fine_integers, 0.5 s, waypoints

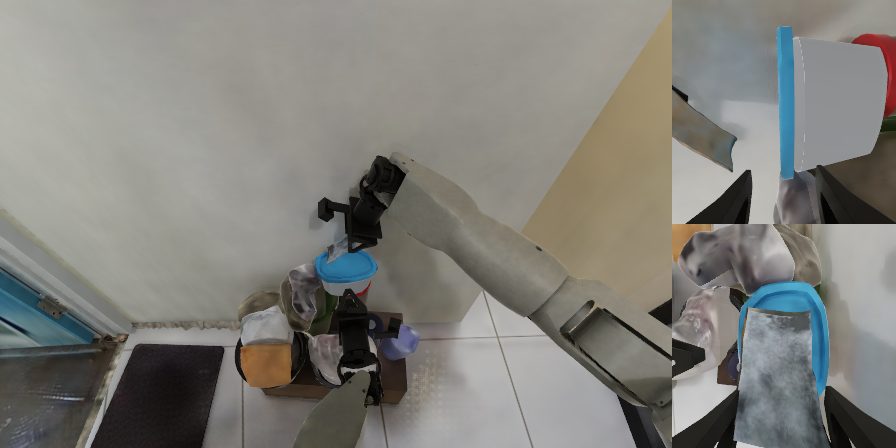R 617 27 689, -2 32 -95, 100 5 0, 51. L 515 32 595, 98 8 -17, -17 -2 -99, 39. Base. Camera 157 59 1318, 63 0 -78, 0 -100 -1
61692,2725,68881,-19933,-20843,-3239,5143,51472,3185,59471,-13784,12626,-10670,3926,0,0,0

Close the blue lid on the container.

61726,2784,68854,-19859,-20870,-3235,4764,54271,4387,58471,-13567,13115,-10882,3856,-2,4,-8
